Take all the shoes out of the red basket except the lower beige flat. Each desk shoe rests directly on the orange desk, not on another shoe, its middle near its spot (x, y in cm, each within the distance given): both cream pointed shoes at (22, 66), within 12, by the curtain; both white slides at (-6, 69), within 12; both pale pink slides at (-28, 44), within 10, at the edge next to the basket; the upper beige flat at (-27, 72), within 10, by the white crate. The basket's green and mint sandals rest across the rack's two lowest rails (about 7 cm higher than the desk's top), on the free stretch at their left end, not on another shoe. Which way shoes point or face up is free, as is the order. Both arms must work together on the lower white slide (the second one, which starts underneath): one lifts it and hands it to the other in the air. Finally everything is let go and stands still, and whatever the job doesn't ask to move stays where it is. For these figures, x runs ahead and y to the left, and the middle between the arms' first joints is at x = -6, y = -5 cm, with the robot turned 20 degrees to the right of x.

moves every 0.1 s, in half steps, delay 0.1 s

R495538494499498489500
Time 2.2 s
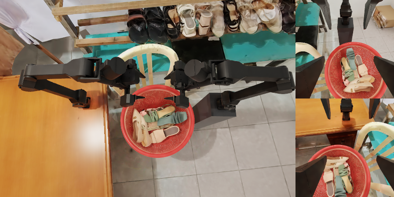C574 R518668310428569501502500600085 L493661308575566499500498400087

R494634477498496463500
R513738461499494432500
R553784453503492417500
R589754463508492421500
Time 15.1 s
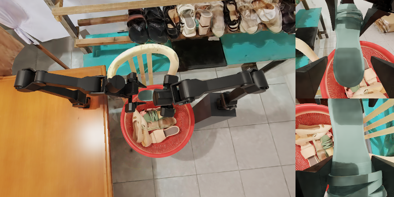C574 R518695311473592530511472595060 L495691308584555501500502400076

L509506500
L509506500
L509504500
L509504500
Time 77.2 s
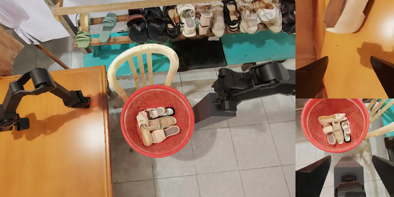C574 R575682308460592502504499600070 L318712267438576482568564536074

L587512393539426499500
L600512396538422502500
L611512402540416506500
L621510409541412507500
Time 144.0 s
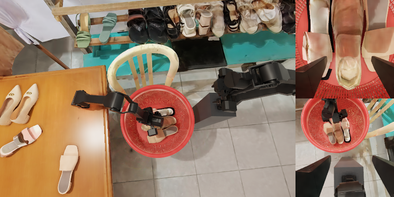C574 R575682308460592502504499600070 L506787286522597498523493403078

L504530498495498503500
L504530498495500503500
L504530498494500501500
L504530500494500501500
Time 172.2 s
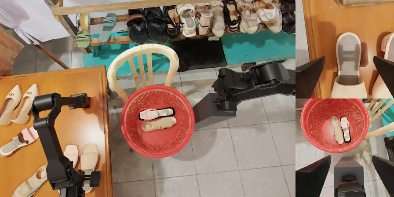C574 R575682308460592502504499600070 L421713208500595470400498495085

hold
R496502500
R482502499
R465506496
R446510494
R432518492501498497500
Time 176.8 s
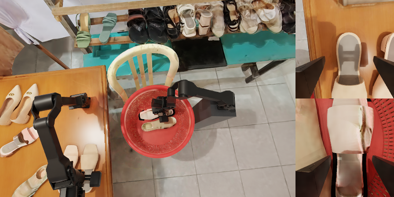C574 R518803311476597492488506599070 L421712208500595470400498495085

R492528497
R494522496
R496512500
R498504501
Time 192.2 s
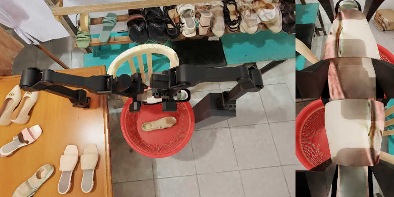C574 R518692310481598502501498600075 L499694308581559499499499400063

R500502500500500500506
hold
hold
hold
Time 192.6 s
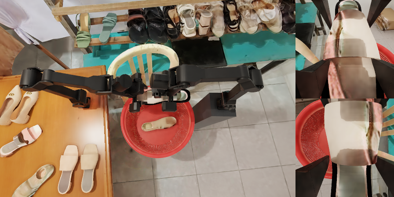C574 R519693310481598502501498600076 L499694308581559499499499400063

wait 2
R502486499500500500510
R504476498500500500510
R504468500500500500505
R506470499
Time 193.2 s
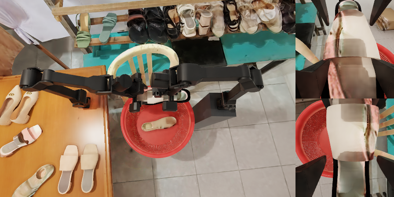C574 R519688310481598502501498600086 L499694308581559499499499400063

R506470499
R504470500
R504470500
R504472500
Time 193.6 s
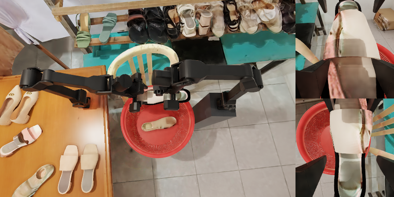C574 R520683310481598502501498600086 L499694308581559499499499400063

R504482500
R502494499
hold
hold
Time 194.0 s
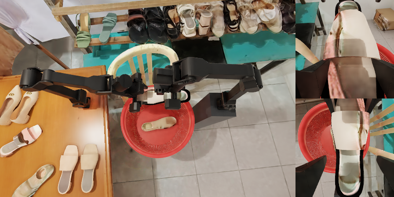C574 R521680310481598502501498600086 L499694308581559499499499400063

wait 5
L499500494
L498500477499506498490
L494500454499516498490
L491500434499522498490
L485500410499530498490
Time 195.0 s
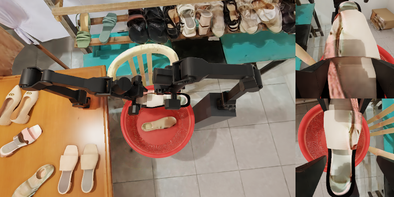C574 R521680310481598502501498600086 L497694298581558489488498401063

L476500392498536496490
L463502378498542496490
L448502365497546495490
L432502359497550495490
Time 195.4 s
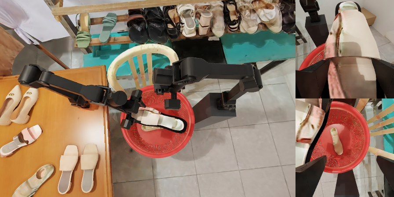C574 R521680310481598502501498600086 L489694274576555465459498409063

L416502358496554495490
L397502358497558497490
L380502364497562497490
L365500375496562495490
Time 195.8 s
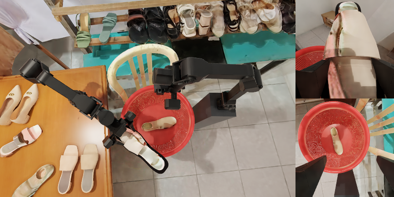C574 R521680310481598502501498600086 L468694247556551435426497433063

L348500387494564496490
L337502401494564496490
L331502422494564496490
L327502441494564496490
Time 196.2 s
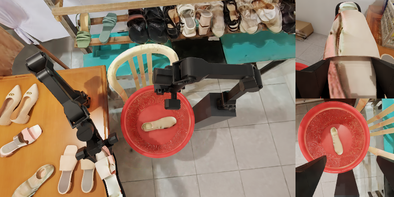C574 R521680310481598502501498600086 L440694231528547416406497467063

L328502461493562499490
L330502480493560499490
L337500496493556499490
L349502508496552500490
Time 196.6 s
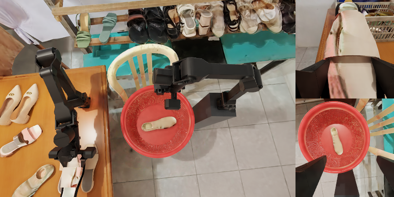C574 R521680310481598502501498600086 L403694227487542410401497513063

L363502519496550500490
L378504528496544500490
L394502534496540500490
L413502532496534502490
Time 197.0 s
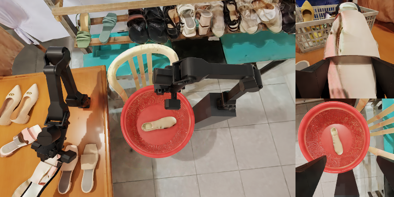C574 R521680310481598502501498600086 L381694232461539417409498542063

L434500529496526502490
L451502523498520501490
L472502515500510500490
L492502506
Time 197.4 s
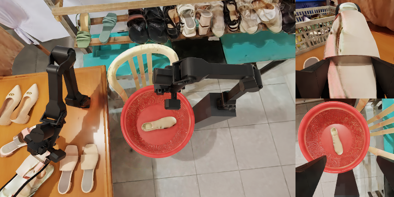C574 R521680310481598502501498600086 L373694236451538421415498552063

hold
hold
hold
hold
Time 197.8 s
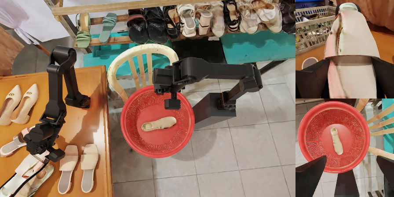C574 R521680310481598502501498600086 L373694236451538421415498552063

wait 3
L486518504504504498490
L458560515512516492490
L429608533522526485490
L420634555526532481490
L431624565524530480490
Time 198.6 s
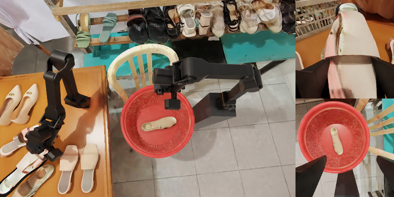C574 R521680310481598502501498600086 L361712242444552435424497564063

L459584550516520486490
L484536523506508493490
L497508503
hold
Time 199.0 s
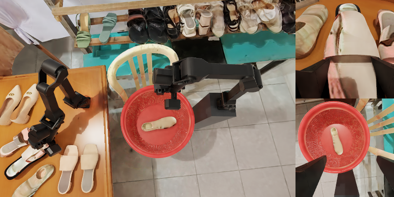C574 R521680310481598502501498600086 L356722249442559444430498571063

hold
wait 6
L500512500498500501490
L502524499497500503490
L503528501495500504490
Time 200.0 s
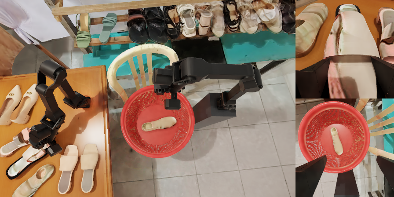C574 R521680310481598502501498600086 L357725249442558444429498571063

L501524502495502504490
L498514501496502502524
L499500498498500501524
L498500501500500500523
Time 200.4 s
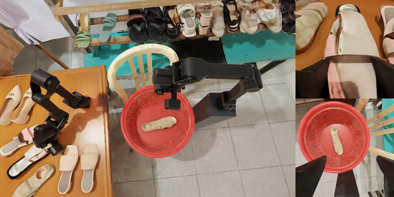C574 R521680310481598502501498600086 L356727249439555443430498572083

hold
hold
hold
hold
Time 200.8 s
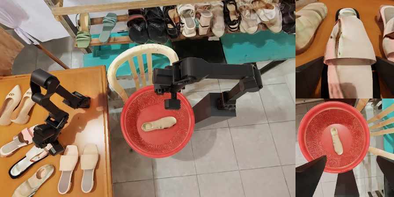C574 R521680310481598502501498600086 L357727249440555442430499571086

L506494508
L513484514
L515478513
L513478514
L513476514
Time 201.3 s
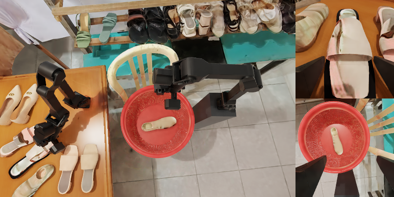C574 R521680310481598502501498600086 L360723252440556442430498571086

L515476513
L515478513
L515478513
L509484509
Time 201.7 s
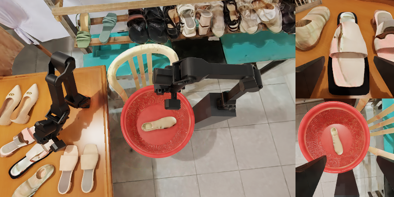C574 R521680310481598502501498600086 L362719254440556442430498571086

L503492503
L499494498
hold
L499496498
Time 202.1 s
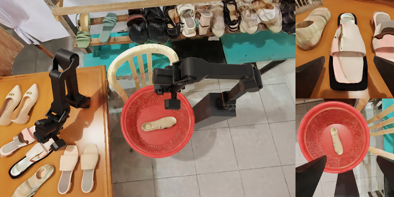C574 R521680310481598502501498600086 L363719254440555442430498571086

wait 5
L500498500
L504496494504496498500
L505490487507492497500
L509480481511486495500
L513474481513484494500
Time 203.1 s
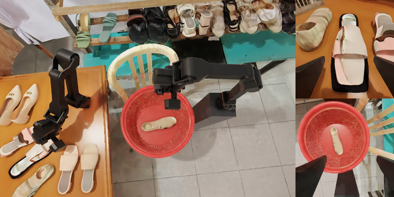C574 R521680310481598502501498600086 L363716252444559442427497568086

L518470481514482491500
L521466484514480491500
L525460488514480491500
L527456496514480491500
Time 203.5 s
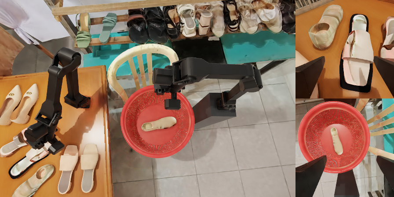C574 R521680310481598502501498600086 L367709248456568441418496557086

L529456502513480490500
L531458505511480490500
L530460508509484491500
L527466510507486492500
